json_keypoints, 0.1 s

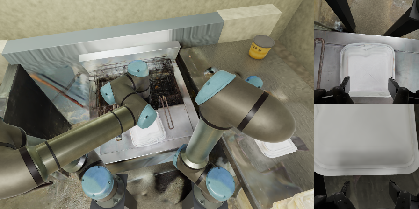R 455 -428 50, 17 1 -98, 8 -100 0, 69. L 319 70 203, -7 -2 -100, -30 95 0, 69. Camera -150 -7 982, 57 2 -82, 1 -100 -1
{"right": {"points": [434.2, -429.6, 167.9, 451.7, -384.0, 49.6, 458.5, -472.3, 49.7]}, "left": {"points": [327.1, 72.7, 322.7, 305.5, 112.2, 202.9, 332.4, 27.8, 203.0]}}

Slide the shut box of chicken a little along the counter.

{"right": {"points": [439.5, -428.9, 153.7, 456.7, -382.8, 35.6, 463.5, -471.3, 35.4]}, "left": {"points": [326.9, 72.8, 322.5, 305.4, 112.3, 202.7, 332.3, 27.9, 202.9]}}
